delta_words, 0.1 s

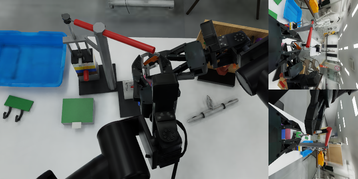R 42 694 301, -93 35 -13, -11 8 99, 40. L 40 614 299, -10 35 93, 99 1 11, 47. Camera 1012, 0 94 33, 100 0 0

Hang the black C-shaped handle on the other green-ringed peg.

R right 5 up 22 away 1 tipaway 0 close 13 L right 0 close 17
